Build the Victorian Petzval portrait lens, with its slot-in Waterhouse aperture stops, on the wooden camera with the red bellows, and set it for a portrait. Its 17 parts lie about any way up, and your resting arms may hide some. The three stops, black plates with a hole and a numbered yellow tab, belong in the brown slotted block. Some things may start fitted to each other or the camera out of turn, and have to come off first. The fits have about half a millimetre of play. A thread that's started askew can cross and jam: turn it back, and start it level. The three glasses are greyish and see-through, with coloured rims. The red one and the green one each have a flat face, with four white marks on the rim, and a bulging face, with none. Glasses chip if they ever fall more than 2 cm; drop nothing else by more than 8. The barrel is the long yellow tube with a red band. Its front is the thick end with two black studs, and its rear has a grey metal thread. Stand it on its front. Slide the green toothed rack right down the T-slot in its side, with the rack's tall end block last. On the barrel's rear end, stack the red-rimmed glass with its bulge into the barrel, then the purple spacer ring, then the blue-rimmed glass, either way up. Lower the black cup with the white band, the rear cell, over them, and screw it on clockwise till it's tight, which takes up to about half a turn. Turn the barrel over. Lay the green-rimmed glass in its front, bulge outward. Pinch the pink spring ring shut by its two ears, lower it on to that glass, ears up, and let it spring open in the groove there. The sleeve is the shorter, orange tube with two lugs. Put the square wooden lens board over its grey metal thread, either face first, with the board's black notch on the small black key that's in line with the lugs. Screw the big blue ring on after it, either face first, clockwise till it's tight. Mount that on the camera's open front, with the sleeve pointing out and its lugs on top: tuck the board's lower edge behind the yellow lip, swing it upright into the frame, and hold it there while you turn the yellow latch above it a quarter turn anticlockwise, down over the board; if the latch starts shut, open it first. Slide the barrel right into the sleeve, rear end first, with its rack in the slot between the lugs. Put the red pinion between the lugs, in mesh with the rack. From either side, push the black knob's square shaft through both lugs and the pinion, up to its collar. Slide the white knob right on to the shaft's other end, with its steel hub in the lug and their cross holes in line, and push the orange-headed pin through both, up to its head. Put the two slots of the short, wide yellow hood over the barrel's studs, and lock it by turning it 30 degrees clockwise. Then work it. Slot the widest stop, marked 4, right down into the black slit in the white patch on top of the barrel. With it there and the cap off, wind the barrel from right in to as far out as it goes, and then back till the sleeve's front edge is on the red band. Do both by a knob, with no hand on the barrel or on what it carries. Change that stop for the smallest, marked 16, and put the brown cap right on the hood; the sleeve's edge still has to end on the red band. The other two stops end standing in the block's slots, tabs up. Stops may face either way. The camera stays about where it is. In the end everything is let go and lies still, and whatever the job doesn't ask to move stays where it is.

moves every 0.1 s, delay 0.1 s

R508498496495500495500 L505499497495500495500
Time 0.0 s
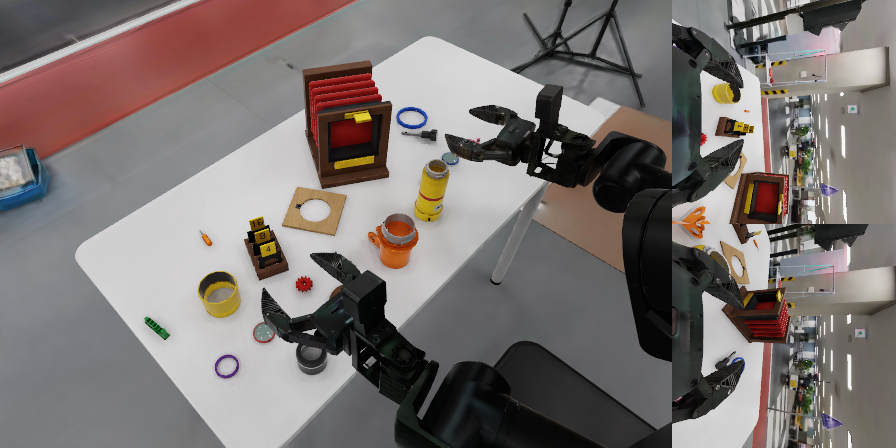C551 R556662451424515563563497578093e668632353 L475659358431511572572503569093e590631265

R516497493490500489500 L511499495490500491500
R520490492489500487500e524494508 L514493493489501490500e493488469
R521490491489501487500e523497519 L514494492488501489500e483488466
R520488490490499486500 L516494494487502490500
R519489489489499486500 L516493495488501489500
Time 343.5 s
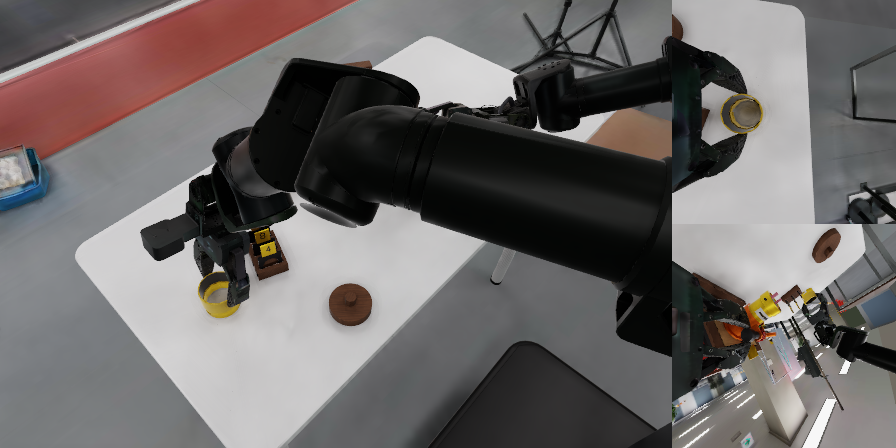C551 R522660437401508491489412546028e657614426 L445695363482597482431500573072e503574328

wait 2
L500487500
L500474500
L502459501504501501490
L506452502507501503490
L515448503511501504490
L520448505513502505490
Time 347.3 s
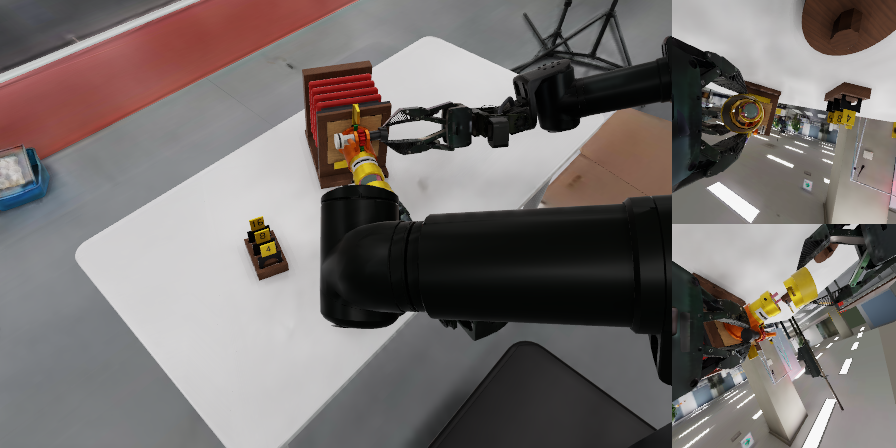C551 R522660437401508491489412546028e657614426 L518671401452510587474403497072e506599315

L500505506502500500490
L502503507
L501503503
hold
hold
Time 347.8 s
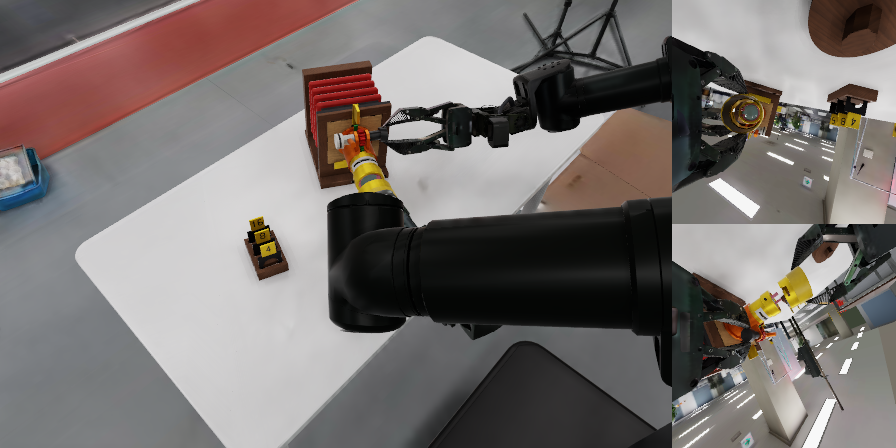C551 R522660437401508491489412546028e657614426 L518672404452508587475403495072e507602315

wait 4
L499501504501501501490
L498502508
L498502506
L498501505
L498501506
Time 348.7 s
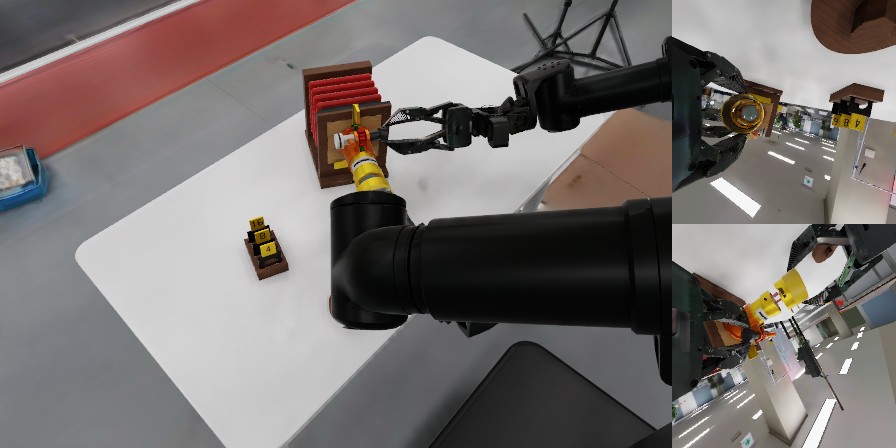C551 R522660437401508491489412546028e657614426 L517673406452507588475403495072e508602316

L498500506
L499499506
L499499507e501502498
L499499506e500502498
L498500501
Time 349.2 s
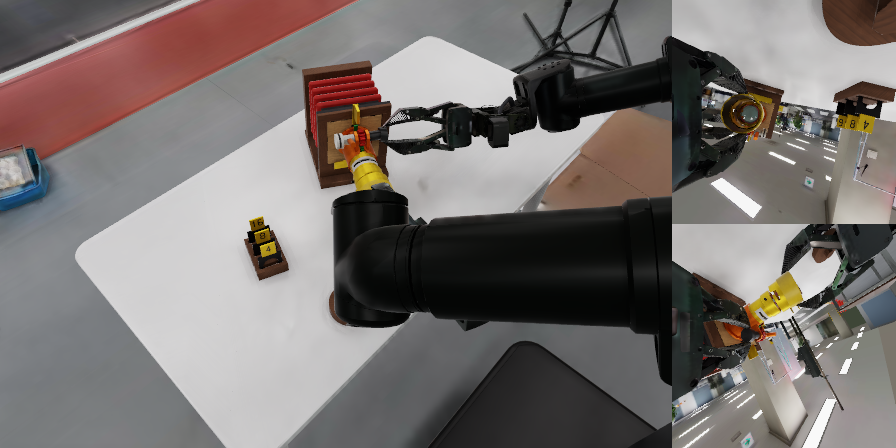C551 R522660437401508491489412546028e657614426 L517673409453507588475403495072e509603317

hold
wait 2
L498500501
L498500503
L498499502
L499499502
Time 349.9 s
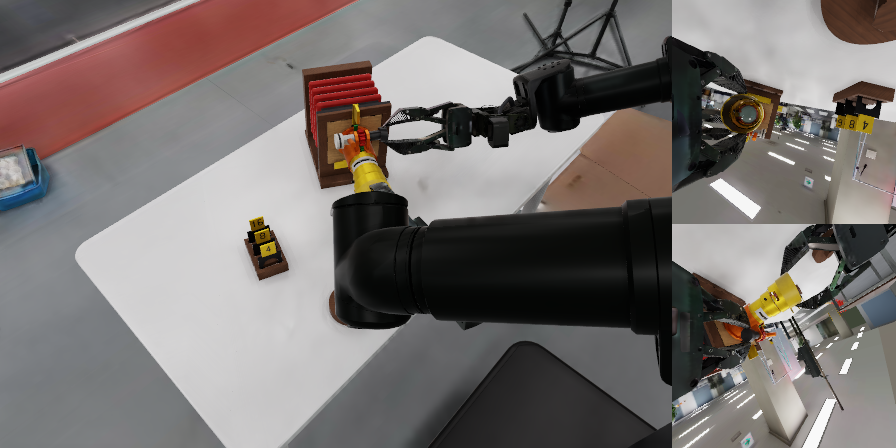C551 R522660437401508491489412546028e657614426 L516673410453508588475403495072e509603317

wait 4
L500499502
L499499504
L499499505
L498499505501501500490
L498500505
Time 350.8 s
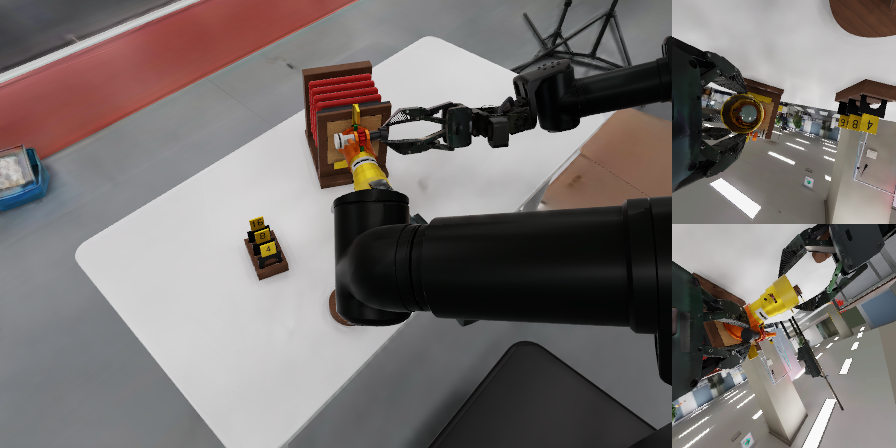C551 R522660437401508491489412546028e657614426 L516673412453507588475403494072e509603318

L498500504
L498500504
L498500504
L498500505
L498500505
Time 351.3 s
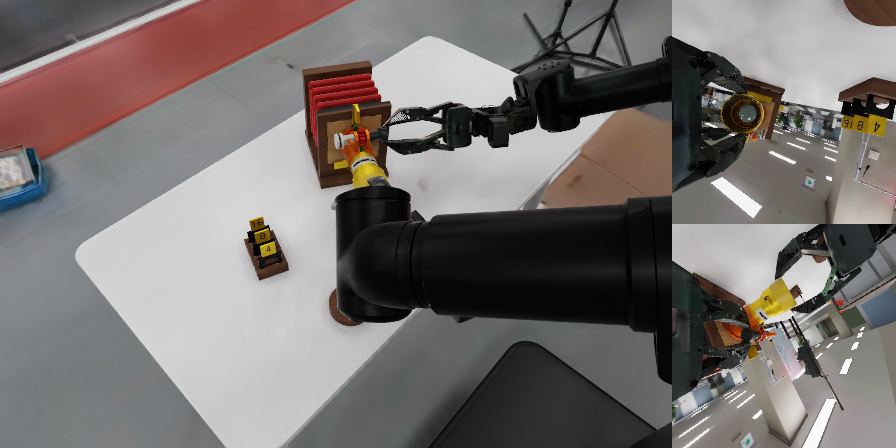C551 R522660437401508491489412546028e657614426 L515673414453507588475403494072e509603319

L498500505
L498500504
L498500504
L498500505
L500500500
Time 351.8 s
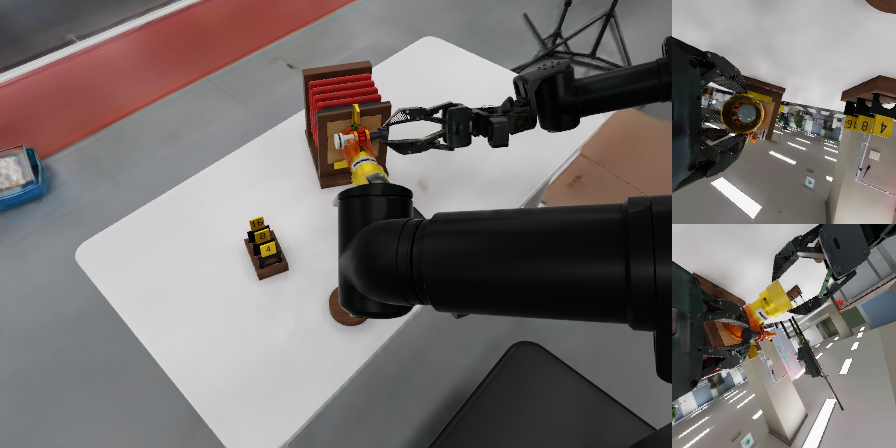C551 R522660437401508491489412546028e657614426 L515673416454507588475403494072e510603320

L500500500
L500500500
hold
L500499499499500505490
L500499499498500510490
L500499499497500512490
L500500499497500513490
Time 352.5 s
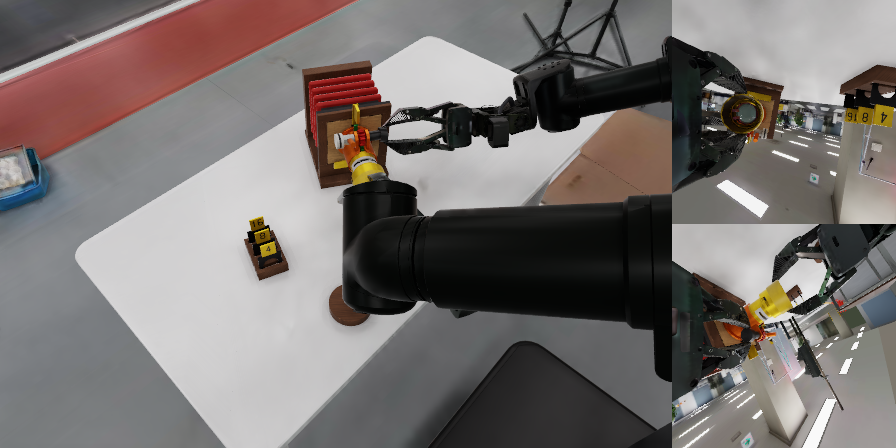C551 R522660437401508491489412546028e657614426 L515673416453504588484401496072e511604321

L500500500497500514490
L500500500497500514490
L500500500497500514490
L500500500497500514490
L500500500498500511490e508511497
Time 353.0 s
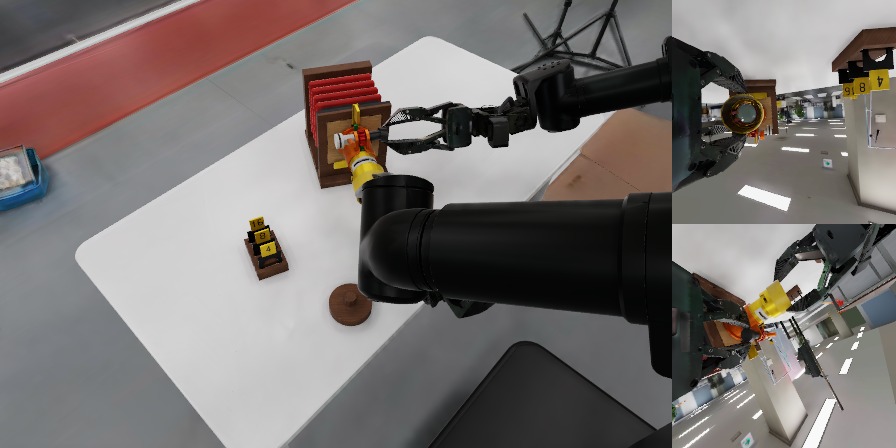C551 R522660437401508491489412546028e657614426 L515673416453498588509400502072e516606326

L500499499498500509490e506511494
L500499499499499507490
L500500500499499507490
L500499500499500507490
L500499500498500507490
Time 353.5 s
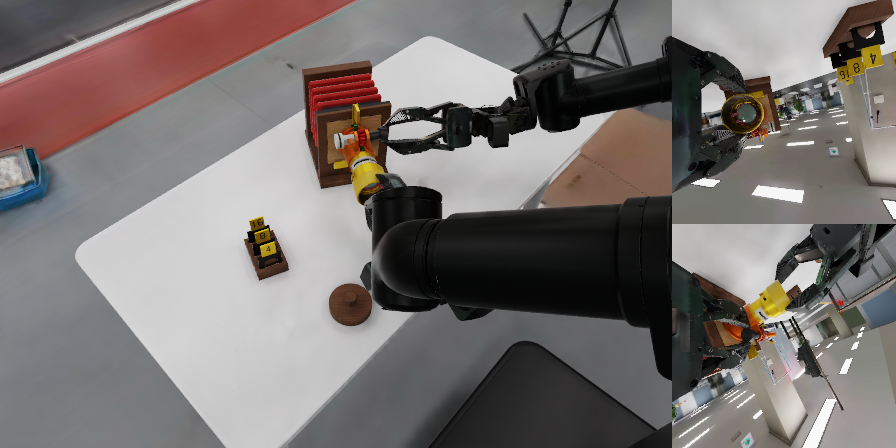C551 R522660437401508491489412546028e657614426 L515673416453494588522403506072e519610325

L500499500498500508490e505508496
L500499500499500508490e505509495
L500500500500500500490
L500500500500500500490
hold
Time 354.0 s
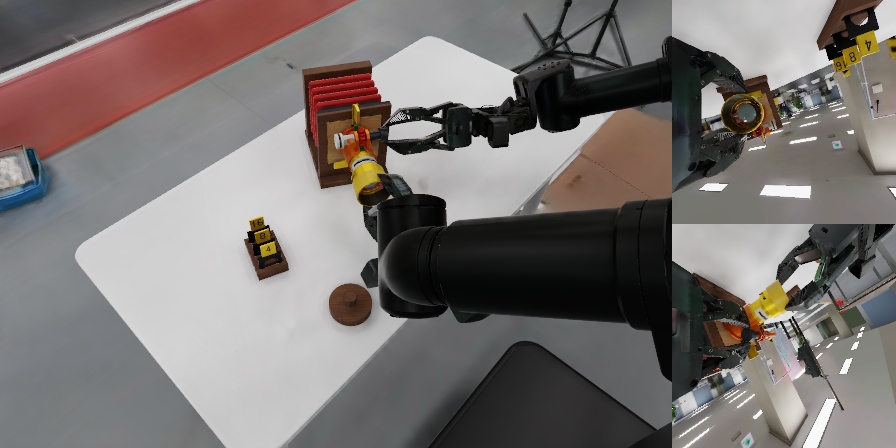C551 R522660437401508491489412546028e657614426 L515673416453492588531405508072e521613325

hold
hold
hold
L500500500500500500520
L500500500500500500520
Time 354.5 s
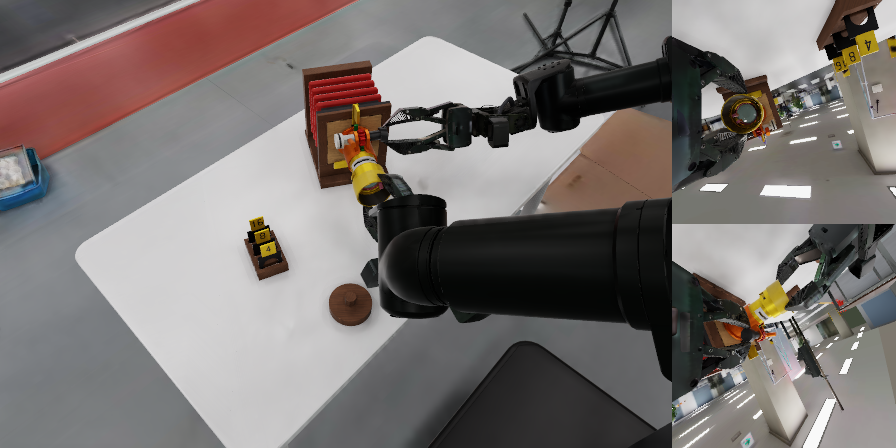C551 R522660437401508491489412546028e657614426 L515673416453492588532405508072e521613325

L500500500500500500517
L500500500500500500509
hold
hold
hold
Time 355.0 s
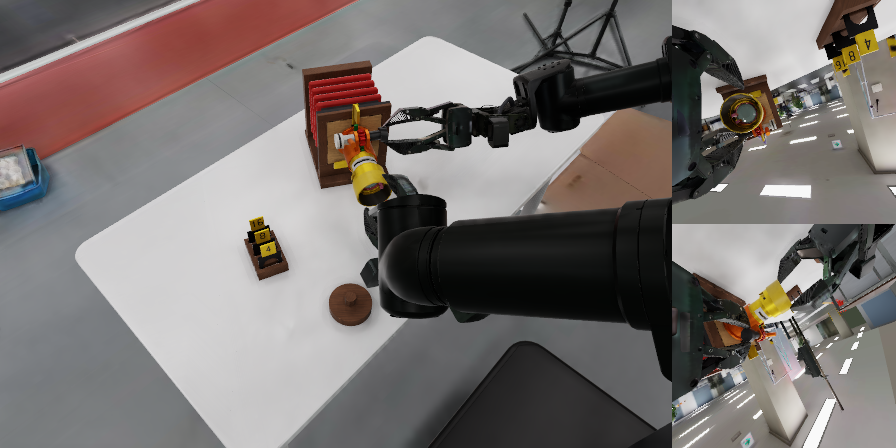C551 R522660437401508491489412546028e657614426 L514672416453492588532406508091e521613324

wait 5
L507501488
L512502477
L514507468499499497500
L512507465499498495500
L501505473500495489500
L490503482500492484500e489500476
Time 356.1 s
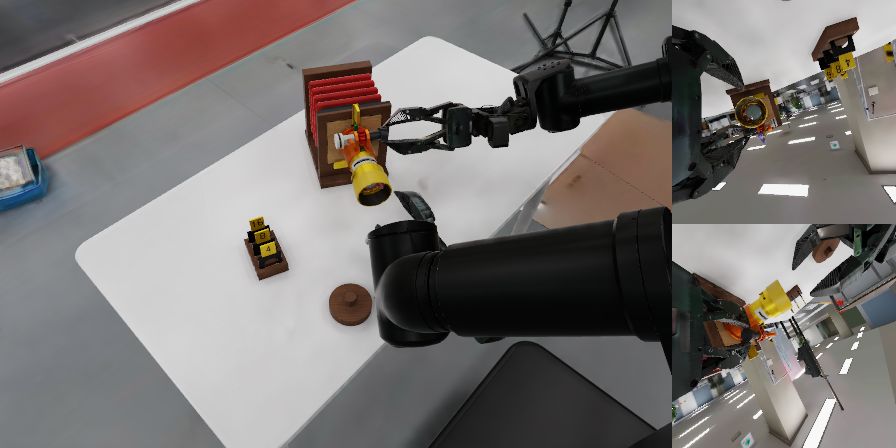C551 R522660437401508491489412546028e657614426 L519673405452492588530405508091e520615318

L484499489501492483493e486496478
L483499490501492482493
L482499491500492483491
L481496494501492483494
L481496493501491483494
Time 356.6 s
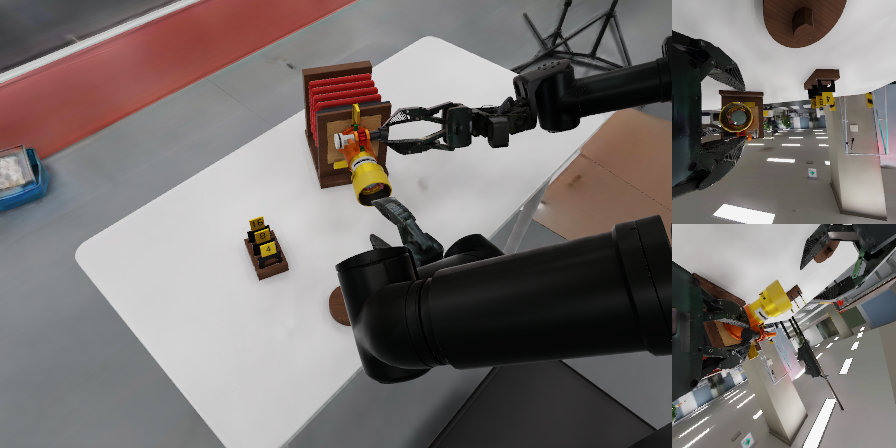C551 R522660437401508491489412546028e657614426 L512674397440510579496401510083e513612307

L481496493501491484500
L482497493501492484494
L482497493501492483495
L481496493501492483494
L481495494502492484495
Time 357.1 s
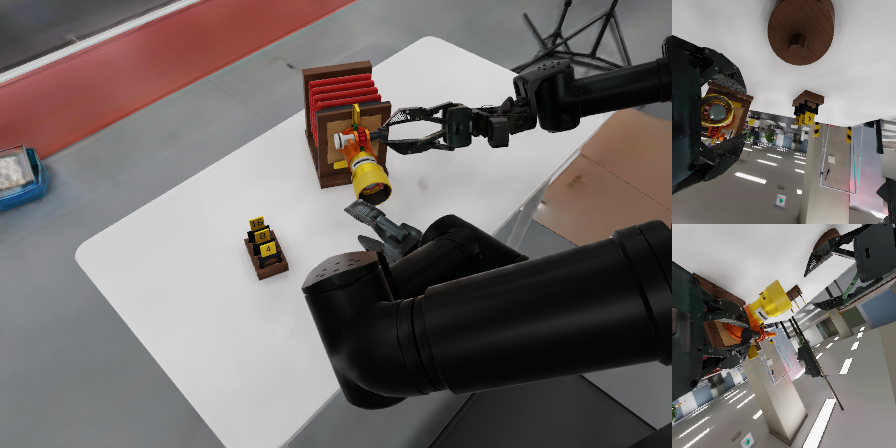C551 R522660437401508491489412546028e657614426 L503674393435530570464407506076e506606299

L481495493501492484494
L482496493501492483495
L481495494502491484494
L480495493501491484500
L481496493501492484494
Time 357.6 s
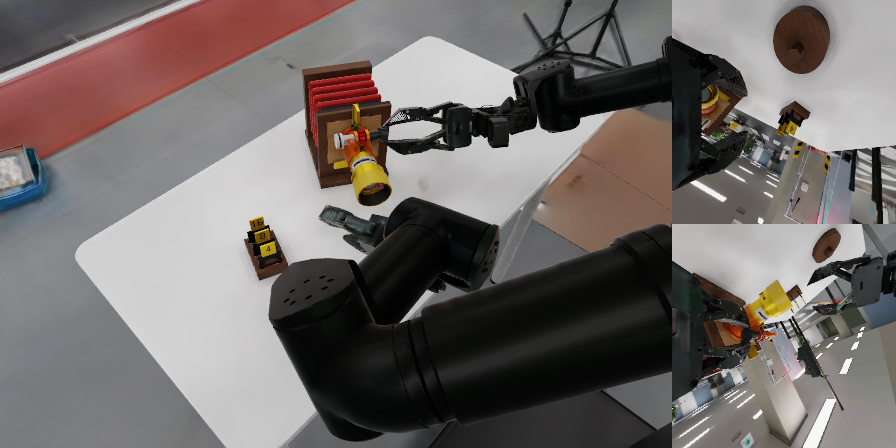C551 R522660437401508491489412546028e657614426 L495674389437549560437423498068e502599290

L479494494502492485500
L480496493501492484494
L480495493501491484500
L478494494501491485494
L479495494501491485495e495482489
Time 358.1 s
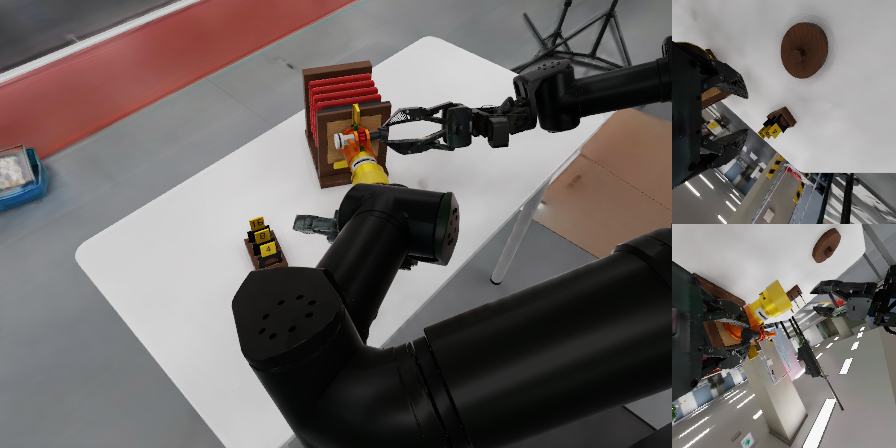C551 R522660437401508491489412546028e657614426 L487673385447567552417446486061e499591282

L478495493501491485494e495482490
L478496493501492485500
L478496492501491484494
L478495493501491485500
L484496496501495492500
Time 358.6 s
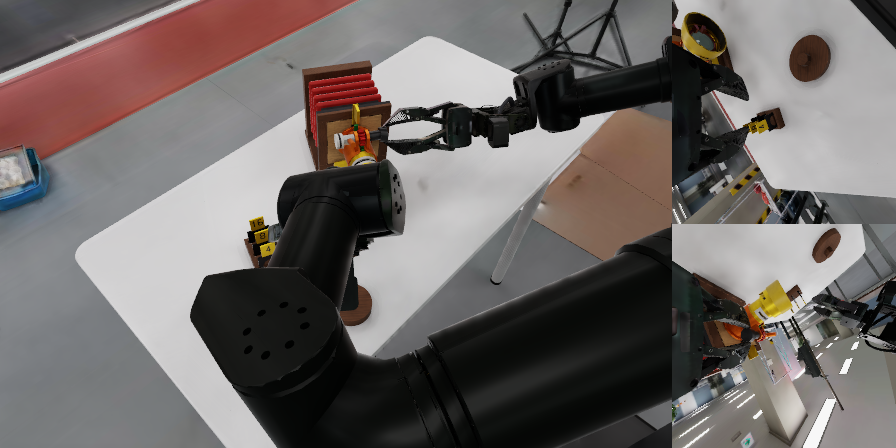C551 R522660437401508491489412546028e657614426 L478673381463581546408473473053e497585278

L486497496501495493495
L490499495500495490500
L485497495500495491500
L490498497501496494500
L491499497500497496500
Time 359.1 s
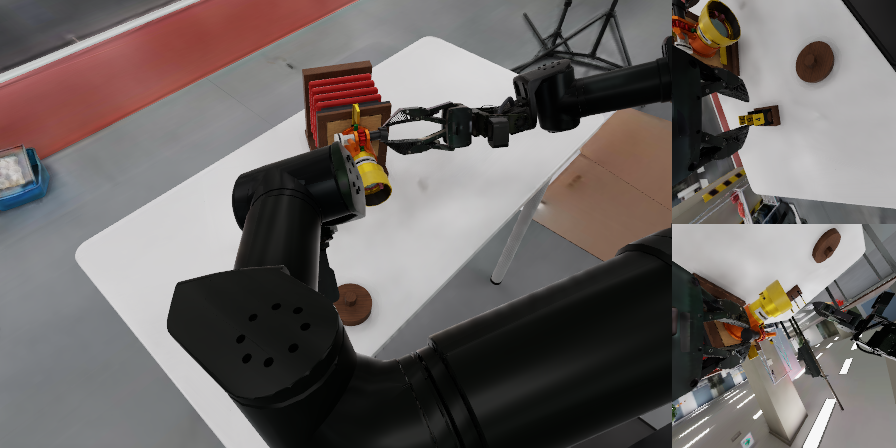C551 R522660437401508491489412546028e657614426 L473672379472585544407488465048e497582277

L494500497500497494500
L492498497500496494500
L492498497501497494500
L493498498501497495500
L495499498500498497500
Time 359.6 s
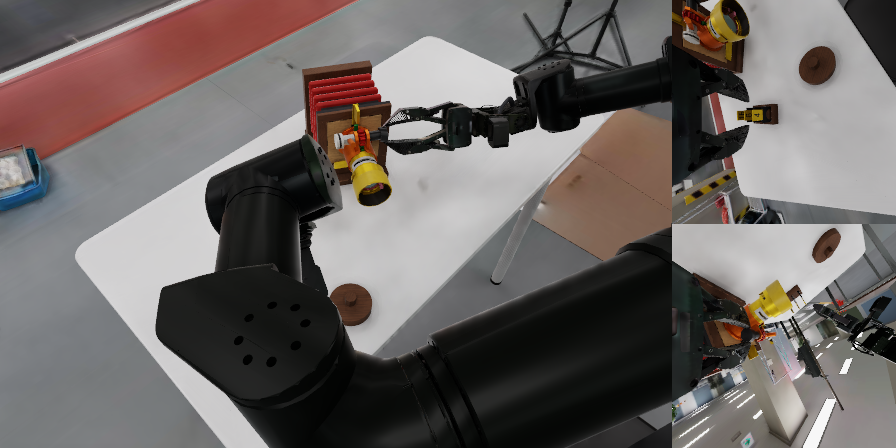C551 R522660437401508491489412546028e657614426 L470672377479588543408498460048e496581277

L497499499
hold
hold
hold
L498508505498500499500
L496514509496499499500
